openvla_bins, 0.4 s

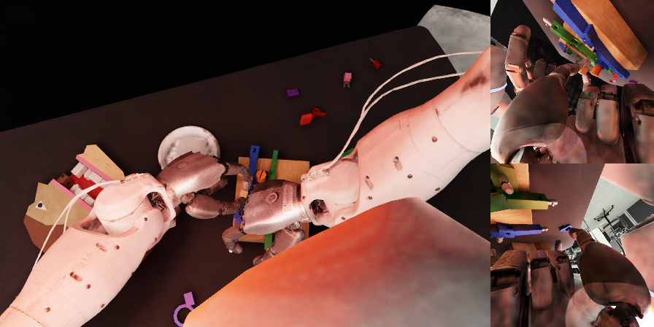R 5 160 688, -26 71 65, 84 50 -20, 26, tips -52 -75 197, -49 -109 197, -28 -77 96, -8 -81 89, 9 -88 81. L 0 58 726, 70 34 63, 20 -94 29, 11, tips -49 83 191, -48 103 192, -29 79 95, -10 81 92, 9 87 82. Camera 801, 0 -37 -93

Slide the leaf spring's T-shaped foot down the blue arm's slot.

128 128 128 128 129 128 79 128 128 128 128 128 128 128 128 128 128 128 128 128 128 128 128 130 134 128 128 128 0 128 128 128 128 128 128 128 128 128 128 128 128 128 128 128
